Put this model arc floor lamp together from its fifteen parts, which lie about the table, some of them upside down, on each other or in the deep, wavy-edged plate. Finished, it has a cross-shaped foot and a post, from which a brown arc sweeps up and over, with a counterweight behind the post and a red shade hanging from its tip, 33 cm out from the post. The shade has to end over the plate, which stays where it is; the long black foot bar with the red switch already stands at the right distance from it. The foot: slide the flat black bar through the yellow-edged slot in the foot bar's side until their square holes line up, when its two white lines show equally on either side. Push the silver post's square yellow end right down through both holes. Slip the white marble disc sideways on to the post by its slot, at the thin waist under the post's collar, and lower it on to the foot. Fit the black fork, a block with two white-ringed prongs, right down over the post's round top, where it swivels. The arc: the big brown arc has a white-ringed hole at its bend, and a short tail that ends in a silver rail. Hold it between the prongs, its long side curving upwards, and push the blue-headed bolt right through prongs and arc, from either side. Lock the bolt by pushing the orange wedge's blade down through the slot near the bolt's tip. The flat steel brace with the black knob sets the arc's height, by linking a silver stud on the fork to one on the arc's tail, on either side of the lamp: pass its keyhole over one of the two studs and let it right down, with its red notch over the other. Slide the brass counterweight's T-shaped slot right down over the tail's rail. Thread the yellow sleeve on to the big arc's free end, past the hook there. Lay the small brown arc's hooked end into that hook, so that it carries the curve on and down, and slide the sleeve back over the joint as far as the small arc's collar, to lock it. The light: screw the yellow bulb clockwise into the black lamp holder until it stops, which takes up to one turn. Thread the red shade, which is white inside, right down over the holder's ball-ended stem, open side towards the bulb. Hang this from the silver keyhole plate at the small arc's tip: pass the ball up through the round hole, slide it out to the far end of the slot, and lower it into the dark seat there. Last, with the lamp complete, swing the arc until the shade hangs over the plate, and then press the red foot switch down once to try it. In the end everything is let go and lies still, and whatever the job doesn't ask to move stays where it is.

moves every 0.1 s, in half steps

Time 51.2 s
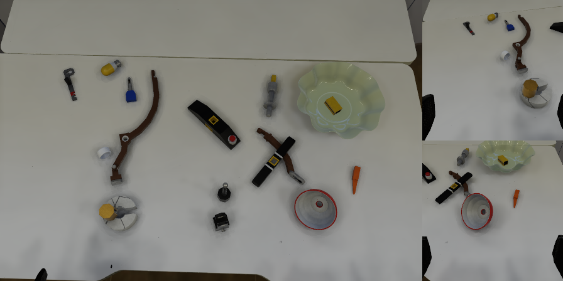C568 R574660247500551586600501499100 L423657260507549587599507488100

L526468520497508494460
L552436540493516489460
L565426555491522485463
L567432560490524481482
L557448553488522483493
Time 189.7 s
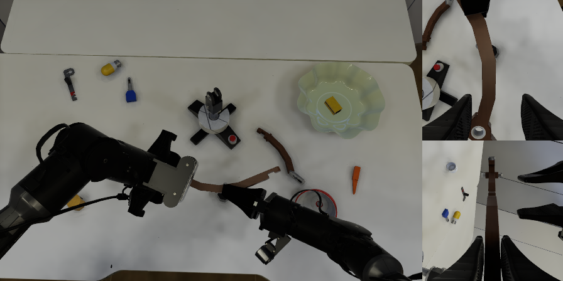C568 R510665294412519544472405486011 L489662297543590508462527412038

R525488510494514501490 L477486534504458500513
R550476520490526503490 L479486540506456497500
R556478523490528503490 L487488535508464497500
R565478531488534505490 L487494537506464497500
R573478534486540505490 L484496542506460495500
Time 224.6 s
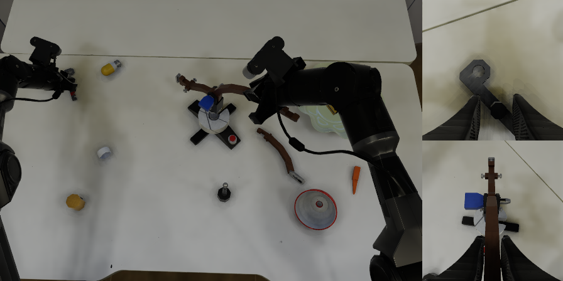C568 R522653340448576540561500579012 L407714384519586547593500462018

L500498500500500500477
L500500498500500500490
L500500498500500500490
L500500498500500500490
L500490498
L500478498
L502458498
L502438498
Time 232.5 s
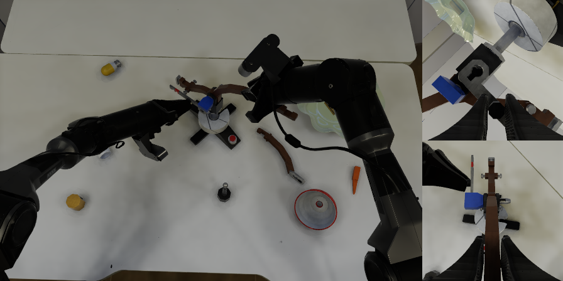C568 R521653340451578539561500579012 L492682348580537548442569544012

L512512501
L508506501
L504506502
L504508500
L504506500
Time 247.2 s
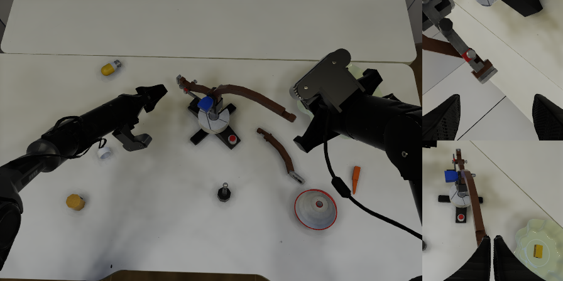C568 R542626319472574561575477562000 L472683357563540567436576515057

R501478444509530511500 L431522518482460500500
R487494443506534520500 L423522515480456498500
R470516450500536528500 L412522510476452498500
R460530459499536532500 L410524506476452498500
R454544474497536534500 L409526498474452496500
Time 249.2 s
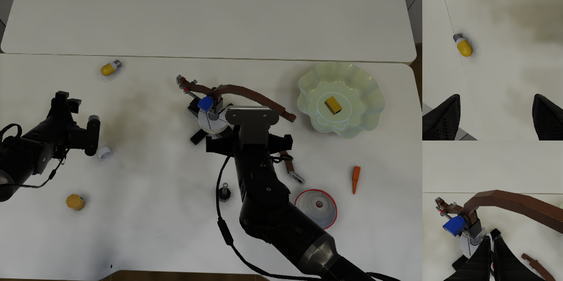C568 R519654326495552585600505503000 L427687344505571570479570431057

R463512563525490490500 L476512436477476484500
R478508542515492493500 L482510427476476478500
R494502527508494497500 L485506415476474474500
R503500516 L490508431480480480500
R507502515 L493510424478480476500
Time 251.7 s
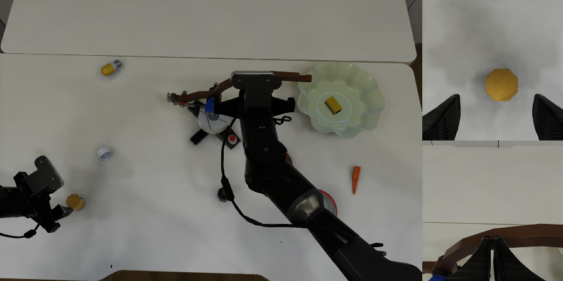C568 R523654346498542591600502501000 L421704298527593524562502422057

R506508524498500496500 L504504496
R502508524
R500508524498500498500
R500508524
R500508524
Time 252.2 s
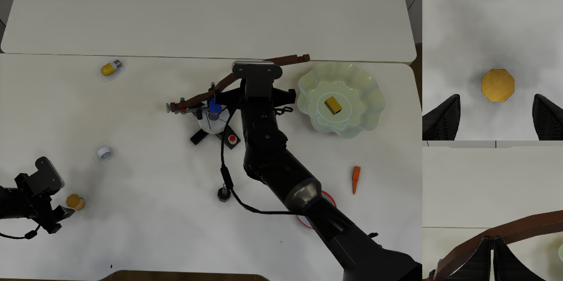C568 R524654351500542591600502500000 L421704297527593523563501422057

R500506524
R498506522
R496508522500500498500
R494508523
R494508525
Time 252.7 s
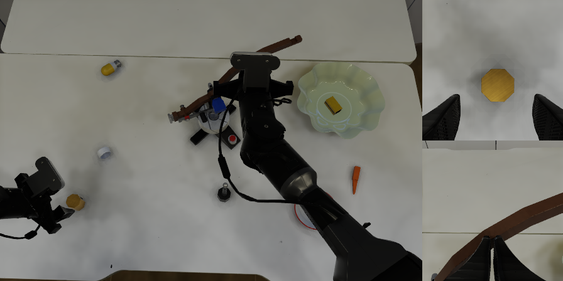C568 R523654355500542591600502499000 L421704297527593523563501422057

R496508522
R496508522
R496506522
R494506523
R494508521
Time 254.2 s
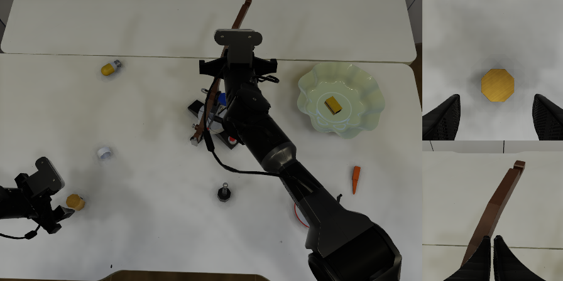C568 R516654367498542591600502501000 L421704297527593523563501422057

R484508505
R482508506
R482508504
R484508501500496496500
R484508501
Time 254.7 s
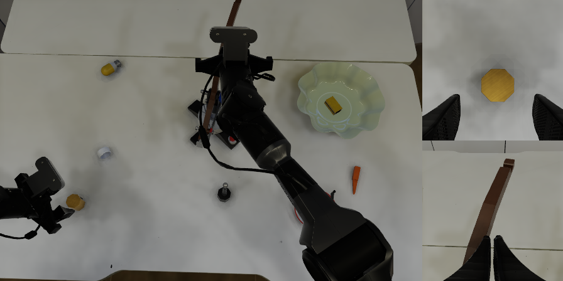C568 R514654368498542591600502502000 L421704297527593523563501422057

R488508501
R490506501
R492508499
R492508499
R492506499
R492506499
R494506501
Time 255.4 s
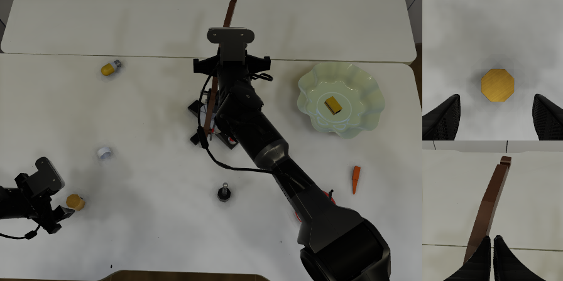C568 R513655368497542591600501502000 L421704297527593523563501422057

R496504500
hold
hold
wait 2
L506518503
L513532507
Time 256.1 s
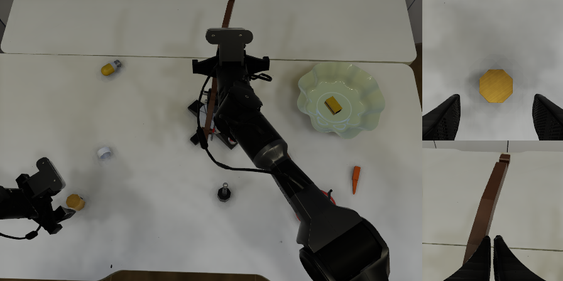C568 R513655368497543590600500503000 L422705297528593522563500422057

L511530507500502500500
L511528509
L509526509
L511526507
L509522507
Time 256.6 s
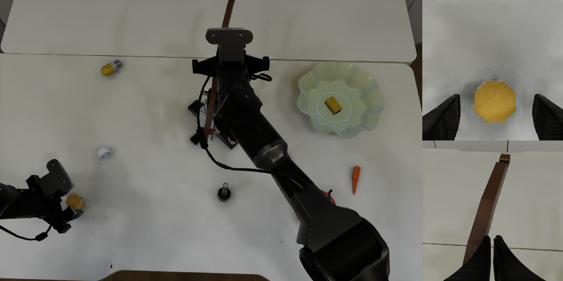C568 R513655368497543590600500503000 L424711298528593522562500422057

L507516507
L506514505
L506514505
L506516505
L506514503
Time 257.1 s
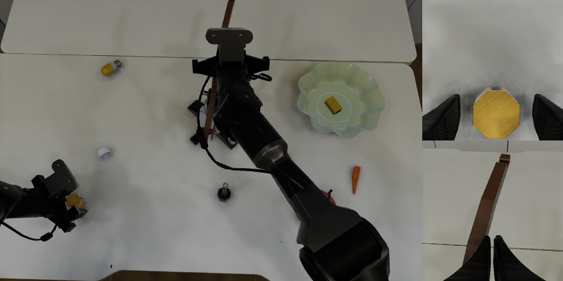C568 R513655368497543590600500503000 L425714299528593522563500422057

L504508502
hold
hold
hold
hold
hold
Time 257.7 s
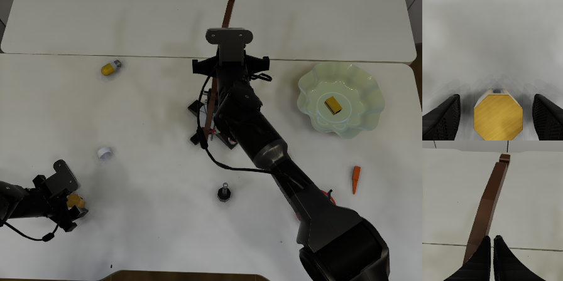C568 R513655368497543590600500503000 L425715300527593523562501422057

hold
L500500500500500500460
L500500500500500500460
L500500500500500500460
L500500500500500500469
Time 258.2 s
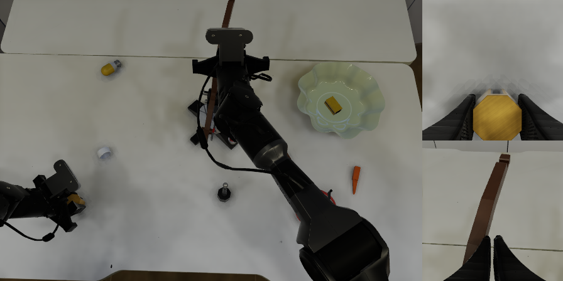C568 R513655368497543590600500503000 L425715299527593523562501422032

L500500500500500500469
L500500500500500500469
L500490500
L500480500
L500460500
L500438502
L502446504
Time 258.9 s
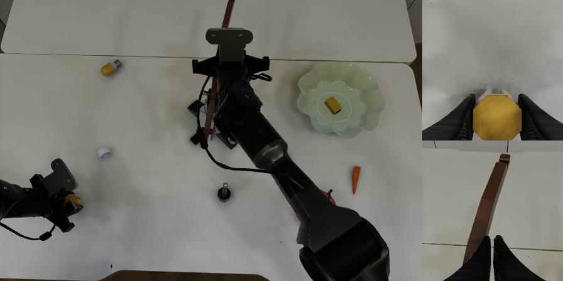C568 R513655368497543590600500503000 L425711299527594522562500422032

L501464506
L500480504
L501486506
L499486508
L499486508
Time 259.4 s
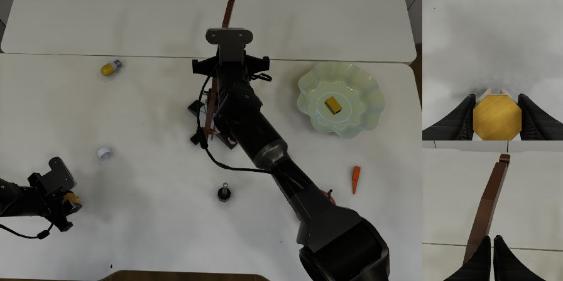C568 R513655368497543590600500503000 L425709299527594522562500422032

L499488508
L498492504
L498496502
hold
hold
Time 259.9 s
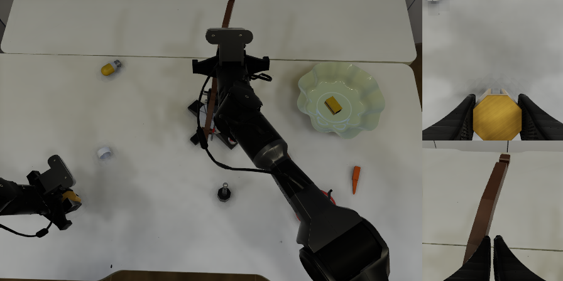C568 R513655368497543590600500503000 L425708299528593522562501421032

hold
R527500484496504498500 L518484519500498500490
R551500467492506497500 L535468537498494500490
R566498456490508497500 L546460548498494498490
R579502461486514497539 L552458548498492498490
R588512468480518496539 L556462543496490498490
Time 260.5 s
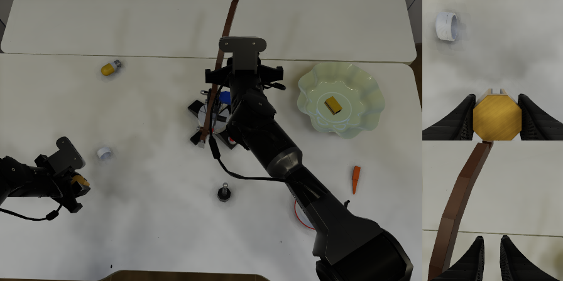C568 R521657362502549587600497500021 L432701308527593524565500424032

R590524472476520496527 L558466539494490499490
R590532470473518494508 L559468537492488501490
R589534466472518496500 L561470535492486501490
R589534464472516496500 L563472535492486503490
R587536462470516497500 L565474533494484503490
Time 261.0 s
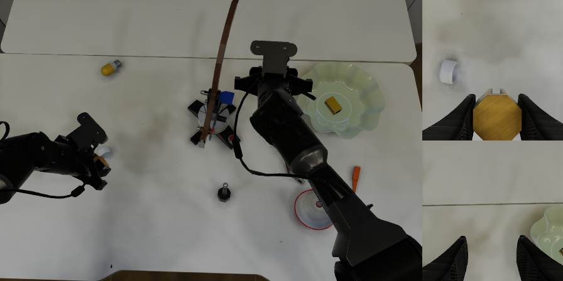C568 R537664356513564576599493489038 L445693316525594522571498429032

R585536461470516499500 L567474530496484502490
R585538459470516501500 L569474530496484502490
R582538455470514503500 L571472528498482502490
R580538453470514503500 L572472526498480502490
R578538451470514503500 L572474524498480502490
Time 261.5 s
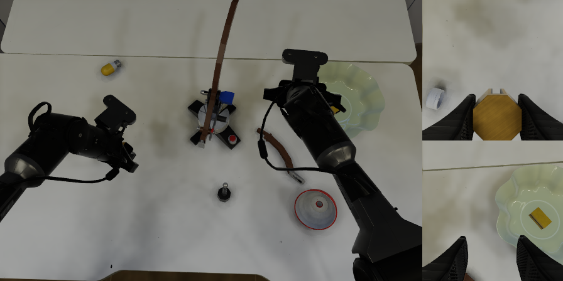C568 R553672349519578560598490482038 L459686321521595522579497438032

R576538447468512505500 L576476522500478504490
R576538445469512509500 L578476519502476504490
R571538444469512509500 L580476517504476502490
R569538444471512511500 L580474515506476501490
R567540440469512513500 L583474513508474499490
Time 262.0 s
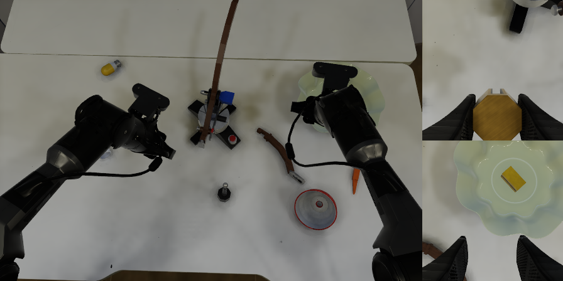C568 R567680339519589541597491476038 L475681324515595526588499452032

R563538442471510513500 L581476509508476499490
R561538443471510515500 L583476505510474497490
R561540443471510515500 L582476501510474497490
R559540445471510517500 L580476499510474495490
R559546445471508517500 L570496500510478495490
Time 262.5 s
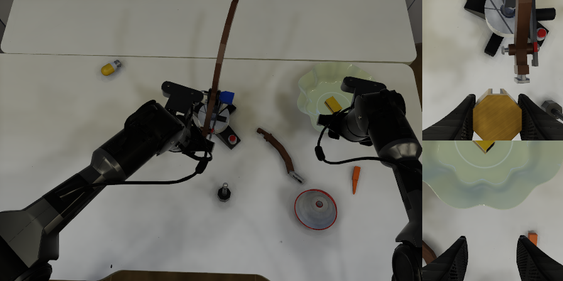C568 R580687330512597523596495471038 L492676324510594533595501469032

R558554447469508519500 L558516499510482495490
R554558449469506517500 L548530500510484495490
R535544461477504514500 L537522505510490495490
R528538472483502510500 L527510508508496495490
R524534478485502507500 L517504509506502497490
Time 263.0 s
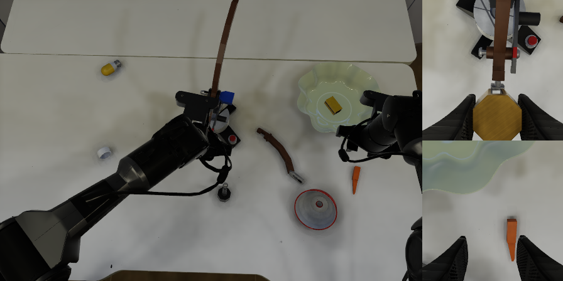C568 R589695324505599509595499469038 L498680323507593536598501478032

R525536482485502507500 L513500507506504497490
R523530484487502507500 L513498507506504497490
R519524486491500507500 L513496507506504497490
R515518489492500505500 L513496507506504495490
R513516489492502505500 L511498507506502495490
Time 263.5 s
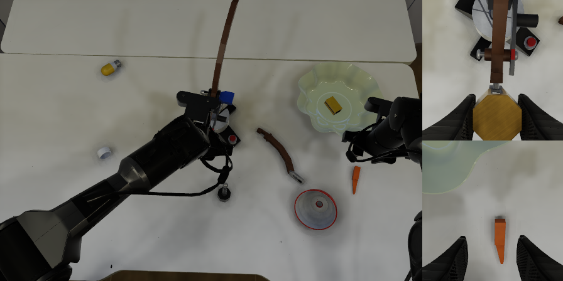C568 R593700322502600503595499470038 L498680323507593537598501478032

R513516491492502505500 L508498505
R513516489492502505500
R511514489492502505500
R507510491494502505500
R503506492494502505500
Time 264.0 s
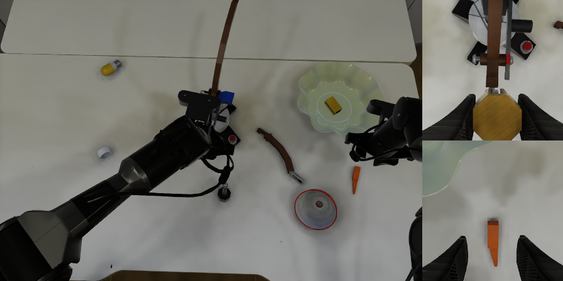C568 R595702321500600500595500470038 L499680324509592538597500477032

R501504492
R501502492
R501502492
R501502494
R501502494
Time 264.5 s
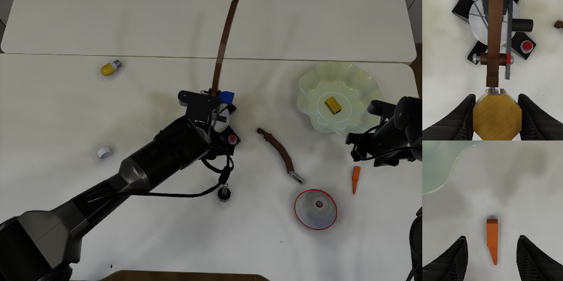C568 R595703321499600498595500469038 L499680324509592538597500477032

R500502496
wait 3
L500504500
L500506500
L498508500
L498508502
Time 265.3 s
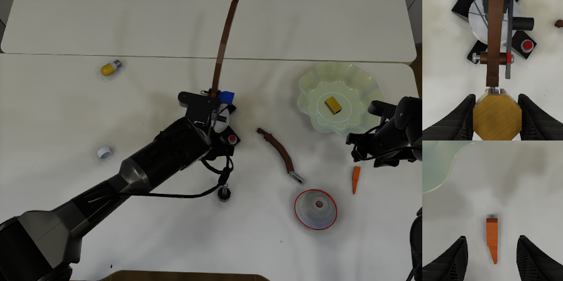C568 R595703321499600498595501469038 L499681323509592538597500477032

L498508502500502500490
L498508502
L498508502
L498504502
L498502504
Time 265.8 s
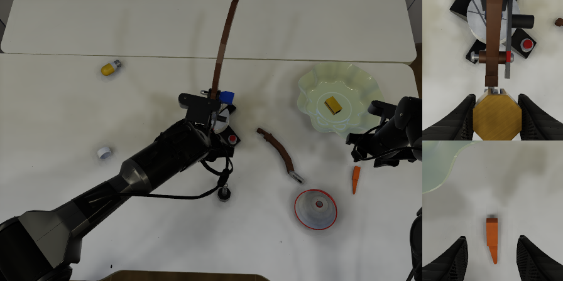C568 R595703321499600498595501469038 L499682323510592538597500477032

L498502502
L498502502
L498502502
L498502502
hold
hold
hold
L498500500
L496498502
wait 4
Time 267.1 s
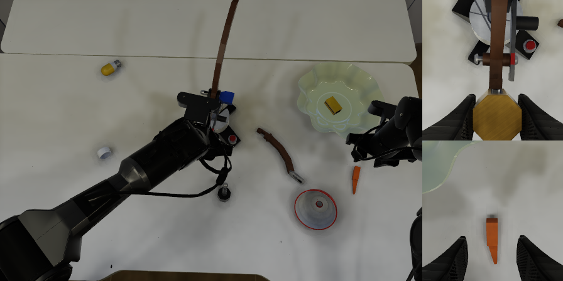C568 R595703321499600498595501469038 L499682324509592538597500477032

hold
hold
L500498498498502500490
L500500496
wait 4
L498498500498502500490
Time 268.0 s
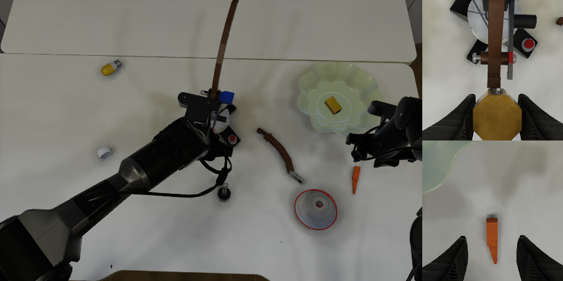C568 R595703321499600498595501469038 L499682324510592537597500476032

L496498500498504500490
L496502500
L498504502
L498506502
L500508500
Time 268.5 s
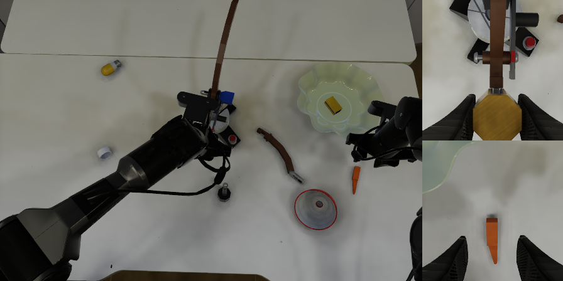C568 R595703321499600498595501469038 L498683324510593536597500474032

L500510500
L502510502
L504506504
L502504504
L502504504
L502504504
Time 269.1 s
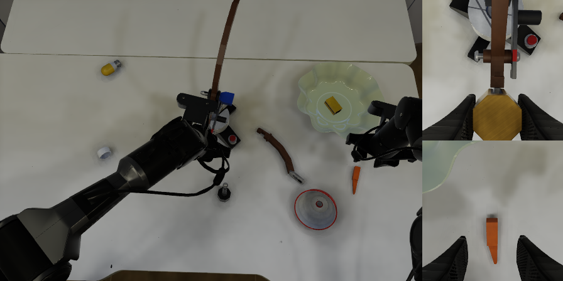C568 R595703321499600498595501469038 L498684324510593536597500474032

L504502504
L502502504
hold
hold
hold
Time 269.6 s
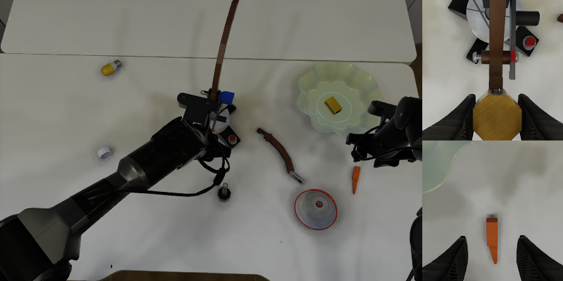C568 R595703321499600498595501469038 L498684324511592537597499474032

hold
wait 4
L500504500
L500510500
L500516500
L500518500
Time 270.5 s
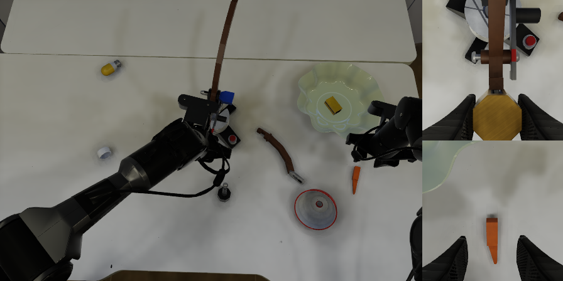C568 R595703321499600498595501469038 L499686324511593536596499473032

L500518500498498502490
L498518502
L498516502
L500516502
L498510500
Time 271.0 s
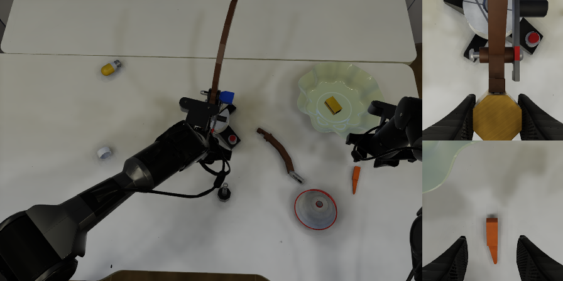C568 R595703320499600498595501469038 L499689324510593536597500474032

L498506500
L498504500
L498504500
L498504500
L498504500
L498504500
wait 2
L500502500500500502514
L500502500500500502514
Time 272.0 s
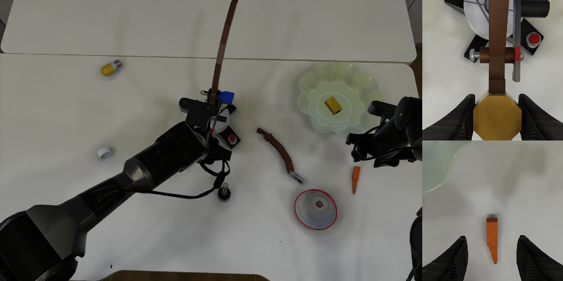C568 R595703320499600498595501469038 L499689324510593536597500474033

L500502500500500502511
L500504498
L500504496
L500502496
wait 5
L506500495498494500500
